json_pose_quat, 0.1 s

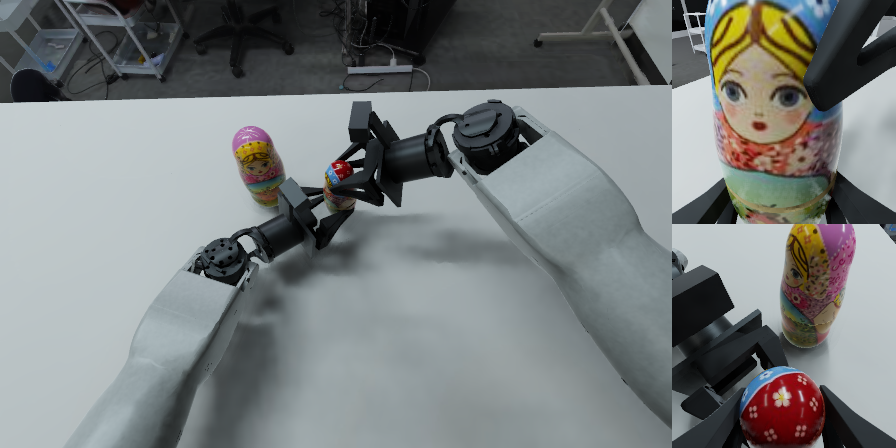R 542 -5 135, 14 84 -52, 99 -16 0, 44. L 540 -2 61, 57 -81 -14, -82 -57 -2, 49. Camera 254 -10 559, 44 3 -90, -1 -100 -3
{"right": {"position": [0.542, -0.005, 0.135], "rotation": [0.316, -0.664, -0.565, -0.374], "gripper": 0.044}, "left": {"position": [0.540, -0.002, 0.061], "rotation": [0.297, 0.664, -0.357, 0.586], "gripper": 0.049}}

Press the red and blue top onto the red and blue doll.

{"right": {"position": [0.538, -0.005, 0.128], "rotation": [0.296, -0.695, -0.531, -0.384], "gripper": 0.000}, "left": {"position": [0.542, -0.003, 0.065], "rotation": [0.299, 0.661, -0.357, 0.589], "gripper": 0.006}}
